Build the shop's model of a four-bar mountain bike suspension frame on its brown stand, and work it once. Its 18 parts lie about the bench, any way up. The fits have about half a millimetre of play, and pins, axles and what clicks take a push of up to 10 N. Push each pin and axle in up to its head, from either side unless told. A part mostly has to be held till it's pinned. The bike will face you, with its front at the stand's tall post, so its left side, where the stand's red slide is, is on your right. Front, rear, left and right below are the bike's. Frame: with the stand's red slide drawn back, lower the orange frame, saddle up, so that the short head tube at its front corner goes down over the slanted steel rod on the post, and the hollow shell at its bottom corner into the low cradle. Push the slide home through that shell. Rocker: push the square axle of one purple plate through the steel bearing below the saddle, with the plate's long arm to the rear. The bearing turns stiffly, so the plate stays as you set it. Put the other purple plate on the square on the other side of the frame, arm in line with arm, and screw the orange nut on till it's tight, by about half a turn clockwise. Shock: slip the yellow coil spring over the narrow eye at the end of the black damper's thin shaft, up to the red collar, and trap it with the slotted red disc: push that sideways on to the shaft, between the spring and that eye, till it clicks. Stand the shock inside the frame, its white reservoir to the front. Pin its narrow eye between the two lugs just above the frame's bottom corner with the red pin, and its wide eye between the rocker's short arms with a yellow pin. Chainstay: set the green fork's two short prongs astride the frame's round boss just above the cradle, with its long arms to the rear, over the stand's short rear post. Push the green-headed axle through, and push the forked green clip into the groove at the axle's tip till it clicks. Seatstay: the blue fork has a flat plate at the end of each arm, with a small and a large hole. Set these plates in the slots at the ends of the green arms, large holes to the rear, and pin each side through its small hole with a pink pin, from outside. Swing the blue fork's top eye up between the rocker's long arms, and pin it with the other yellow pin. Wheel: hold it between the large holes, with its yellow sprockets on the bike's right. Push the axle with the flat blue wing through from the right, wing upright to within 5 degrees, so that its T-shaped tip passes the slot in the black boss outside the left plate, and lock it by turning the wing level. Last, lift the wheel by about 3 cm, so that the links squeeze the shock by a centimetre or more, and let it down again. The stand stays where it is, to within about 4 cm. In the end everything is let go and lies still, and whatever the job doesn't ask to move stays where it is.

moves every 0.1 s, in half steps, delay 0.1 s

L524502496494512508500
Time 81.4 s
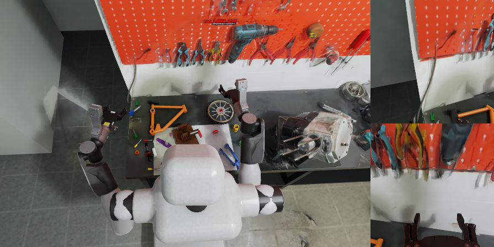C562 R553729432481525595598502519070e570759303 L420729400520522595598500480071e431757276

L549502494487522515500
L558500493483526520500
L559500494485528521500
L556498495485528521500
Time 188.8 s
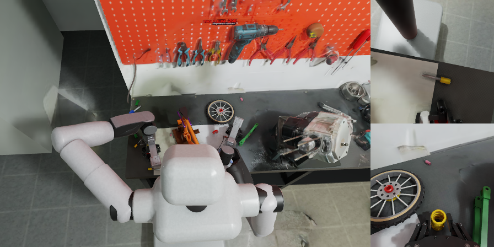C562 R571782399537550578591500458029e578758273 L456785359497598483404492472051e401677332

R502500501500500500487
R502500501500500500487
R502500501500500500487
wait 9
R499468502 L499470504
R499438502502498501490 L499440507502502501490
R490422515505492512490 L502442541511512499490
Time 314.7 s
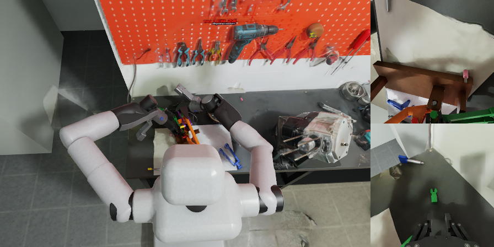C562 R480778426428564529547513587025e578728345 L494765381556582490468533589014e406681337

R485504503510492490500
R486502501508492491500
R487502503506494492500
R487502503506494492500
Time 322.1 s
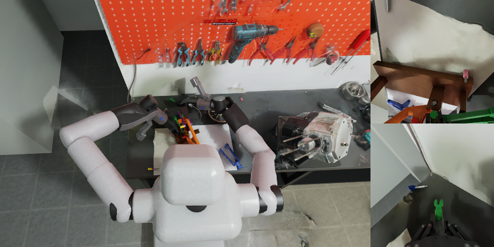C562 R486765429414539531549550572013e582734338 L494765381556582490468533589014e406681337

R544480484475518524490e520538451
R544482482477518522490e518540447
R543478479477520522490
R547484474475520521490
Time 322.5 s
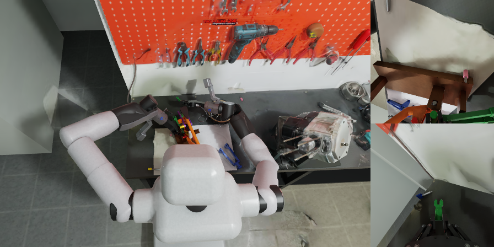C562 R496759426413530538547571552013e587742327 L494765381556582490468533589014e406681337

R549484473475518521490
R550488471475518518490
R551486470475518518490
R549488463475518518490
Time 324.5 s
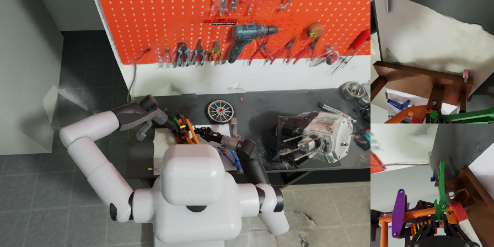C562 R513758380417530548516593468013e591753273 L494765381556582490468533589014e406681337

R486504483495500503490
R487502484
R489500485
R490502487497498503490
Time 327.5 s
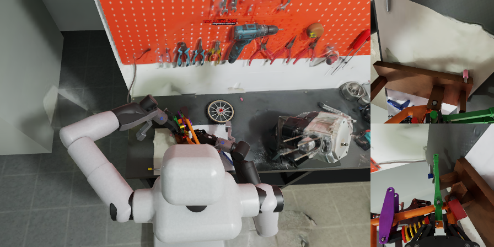C562 R507761380417531546514592463013e582757272 L494765381556582490468533589014e406681337

R500500500
hold
hold
hold
R499500502
R497500503
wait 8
R499500502500500500514 L503500500500500500514
R499500502500500500506 L503500500500500500511
L503500500500500500508
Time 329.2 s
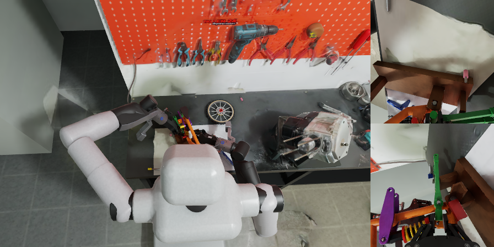C562 R507761380416531546514592463018e581757272 L495765381556582490468533589019e406681337

hold
hold
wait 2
R526494488503498497500 L485476503498498499500
R551484472504498495500 L466454506500496497500
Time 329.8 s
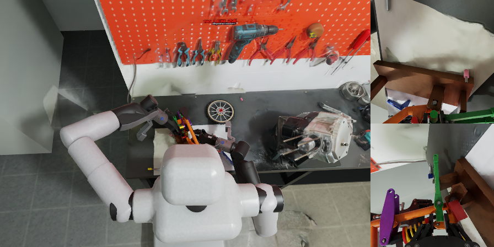C562 R508760379416530545514592464019e583756272 L494764381557582489468534588023e405681336

R553488474502498494500 L465454510500494497500
R539500478508492484500 L478482508495484491500
R534506481519486474500 L488504505490472484500
R537508481523484469500 L485516503487468484500
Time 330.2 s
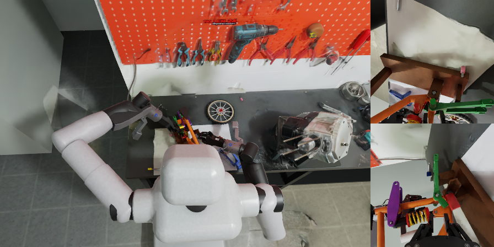C562 R516759375417534544522593470019e588753269 L490758382562578493462538584023e401680332

R539510481521486471500 L486514501484468484500
R545510480521484471500 L487512503484468484500
R548514477521484471500 L487514503485468487500
R552516478521484471505 L486514501483468489500
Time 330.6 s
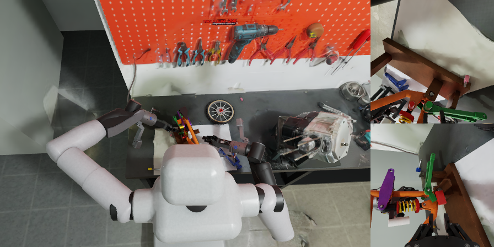C562 R526761371421546541546588492019e596749267 L488761384572569502447553566023e394686325

R554516475520484473505e553458479 L486514501483468489500
R559516476520486473500e557452475 L487514503483468489500
R561524470520484470500 L489512501482468490500
R558522470521482471500 L486512501482468493500
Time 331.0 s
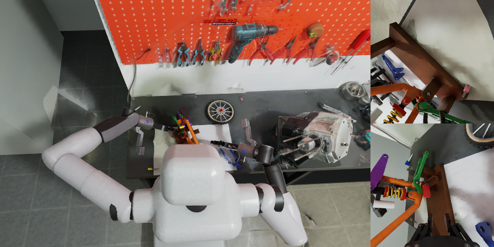C562 R535764367426553540561579509023e603743263 L486763384576565510439564548023e391689321

R559518473520484473500e545444467 L486512501482468493500e485520474
R557518472519486474500e571414465 L489512501479470493500e488520477
R559528466518482468500 L489514501478470492500
R558528465517482470500 L489514501477470494500
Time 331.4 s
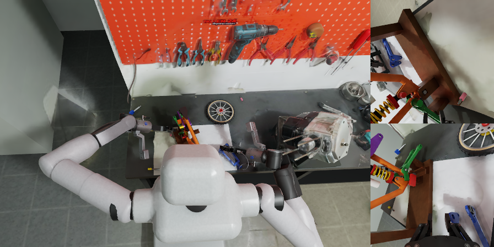C562 R549768361433562542574559532023e612730255 L483766385575563520434573519023e388692316

R558526465519484471500e538414467 L487514500477470494500
R555526465519484471500e527420465 L489512501478472495500
R552528462516482472500 L487514500475472495500
R549524466517484473500 L489514501474474497500
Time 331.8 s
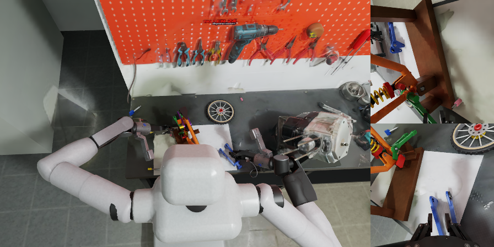C562 R559772357441567545579539547023e617717249 L482768386574563524436577495023e387693314

R548524467519486471500 L487514503474474497500
R545522467517486473500 L489512501474474494500
R542522468519486474500 L487514500473476495500
R523514478510492485500e476496470 L486516501473476495500
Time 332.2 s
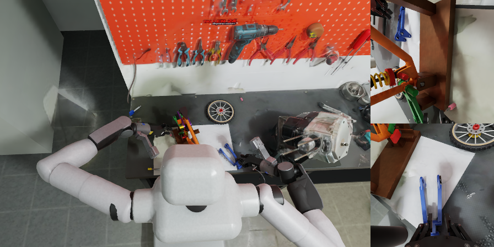C562 R569776351450571550579513560023e616708243 L480770386571565526443575467023e387693313

R506506487e478516482 L488514505473476495500
R499496502 L487514503471478494500
L489514504471478494500
L486516504471478494500
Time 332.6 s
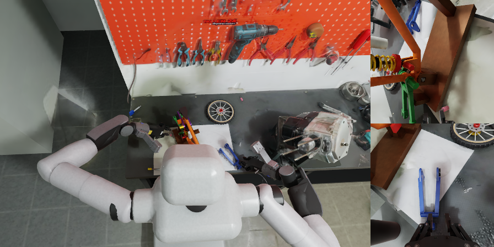C562 R571777349452572550578509562023e612708239 L478772387570567523454568442023e387694314

L489514504470480493500e503516503
Re488516495 L487514503468480492500e505518504
Re487518494 L491512505469482490500
R499498504 L488514505469482490500
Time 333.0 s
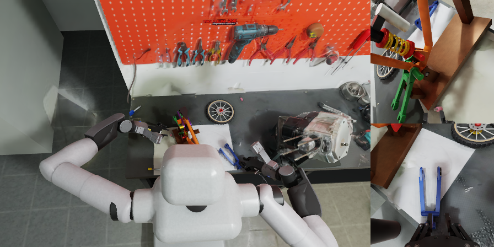C562 R571777349452572550578509562023e612710238 L476775387572568517470551420023e388696315

L486514507469482490500
L488514505471484489500
L488514505471484489500
L488514505469484487500
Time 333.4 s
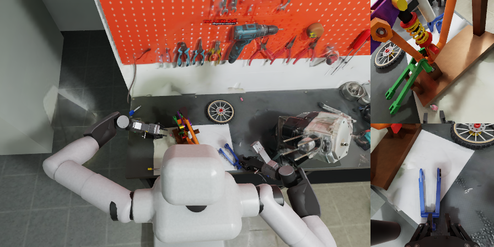C562 R571777349452572550578509562023e611711238 L474777387576564510485533407023e390698317

L488514505470484486500
Re493510496 L488514505472486484500
Re491512495 L486516504473486483500
L491512505485492490500e507524501
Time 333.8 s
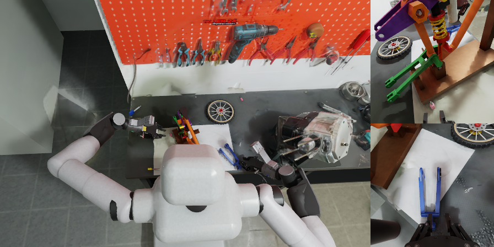C562 R571777349452572550578509562023e610711238 L472779388582557506497515401023e392701319

L490512502483492489500e507526501
L493508505476488482500
L490514502483492489500
L495508503
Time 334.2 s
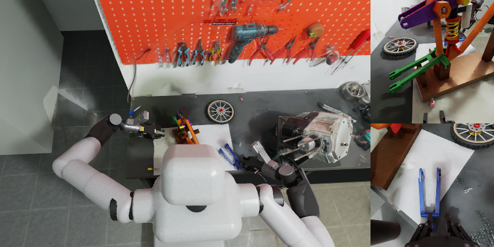C562 R571777349452572550578509562023e610712238 L470781389587548504504500400023e393706320

hold
hold
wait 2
L516508500
L527516502502502501500
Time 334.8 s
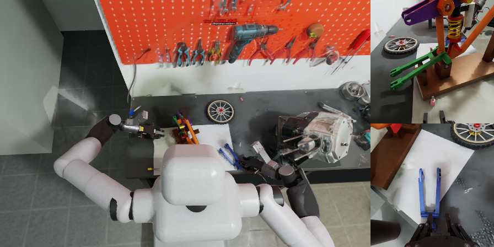C562 R571777349452572550578509562023e610712238 L471781389588548504505500400023e394707321

L530518499
L524516499
L513512497
L510512498
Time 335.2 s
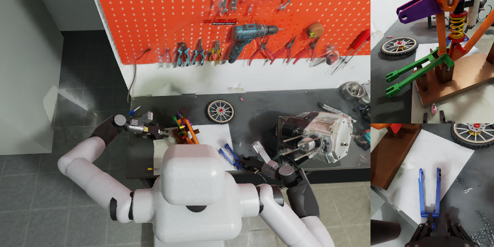C562 R571777349452572550578509562023e610712238 L476784389588548503504500400023e396708323

L511512499
L513512497
L511510499
L508510499
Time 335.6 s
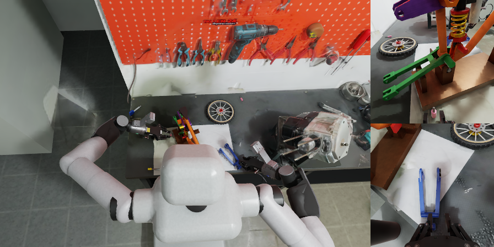C562 R571777349452572550578509562023e610712238 L479785389588548503504500400023e397709324

L506508499500502500487
L503506500500502500487
L503504500499500502481
L501504498499500502487
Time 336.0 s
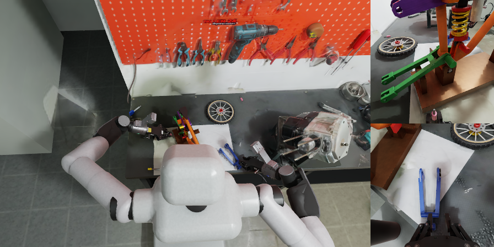C562 R571777349452572550578509562023e610712238 L480786389588548503503500400011e398710325

L500504497500500500491
L498502499500500500491
L498502499500500500491
hold
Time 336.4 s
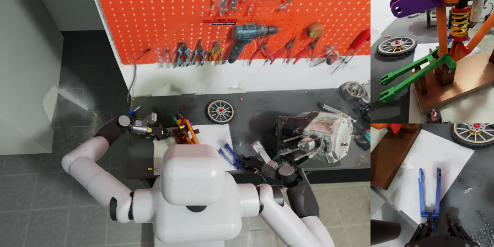C562 R571777349452572550578509562023e610712238 L480786389588548503503500400010e397709324

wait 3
R501500498 L497474497500500503491
R500500497 L495444496
L480454483507504516491
L466484466511506530491
L468496463510508532491
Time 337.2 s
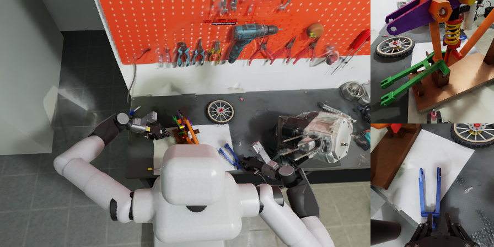C562 R571777349452572550578509562023e610712238 L476781385581559502500504400010e393703320

L474496468510510532491
L479496478510512532491
L481496482510512532491
Re493508496 L486498486512512533491e495488496
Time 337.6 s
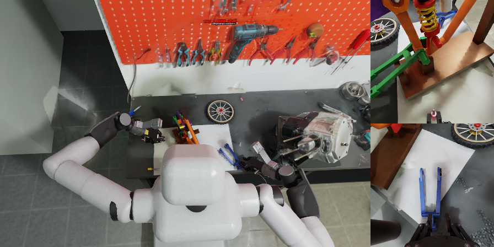C562 R571777349452572550578509562023e609712237 L470782380564577501491509401010e389697317

Re493508496 L490496487510514532491e500492500
L495494491511514530491
L495494496511514530491
L497494495510514532491
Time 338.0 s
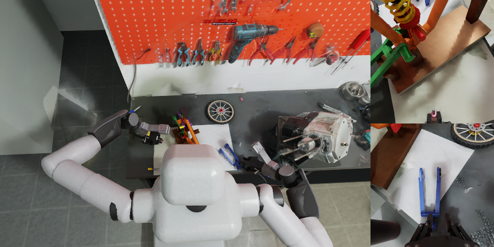C562 R571777349452572550578509562023e609713237 L467782378546589503481513403010e389694317

L495496496512512533491
L497494497512512533491
L497494497510512532491
L496494499511512530491
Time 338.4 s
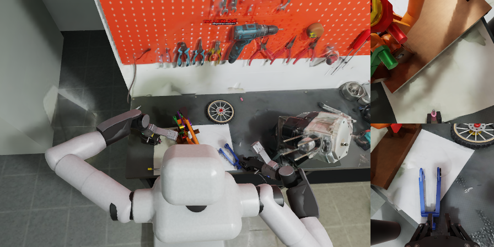C562 R571777349452572550578509562023e609713237 L465782377520598508468514406010e393690323

L493496499512512533491
L490496500510512535491
L492494501512512533491
L490494502512510533491
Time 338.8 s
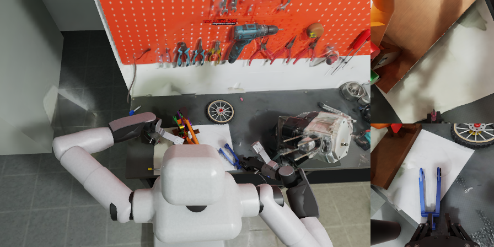C562 R571777349452572550578509562023e609713237 L462782378499599514460513409010e398687330

L489496501509510533491
L489498501509512533491
L489498504509512533491
L493498502505508522491e550464531
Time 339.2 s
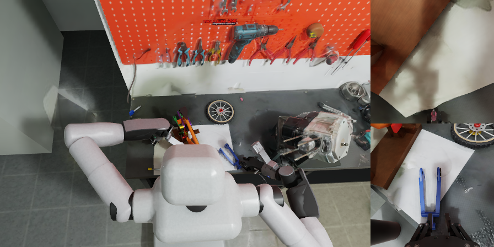C562 R571777349452572550578509562023e609713237 L459781378476595522451508413010e408682338

L493498505505506519491e554462529
L484498513507508526491
L491500508505508522491
L496498505502504510491
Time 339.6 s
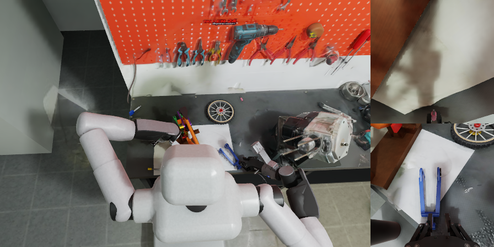C562 R571777349452572550578509562023e609713237 L457782379461588527445501416010e418677345

hold
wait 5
L500506500
L500512500
L500512500
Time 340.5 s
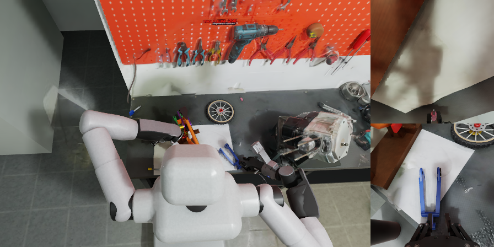C562 R571777349452572550578509562023e609713237 L457782379460588527445501416010e421676346

L501512498
L503514500e513498506
L501512498e513496506
L500508503
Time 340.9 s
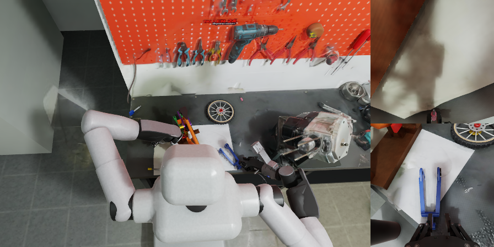C562 R571777349452572550578509562023e609713237 L457785379460588527445501417010e422677346

L500512503
L501512498503500500491
L501510498
L503508497
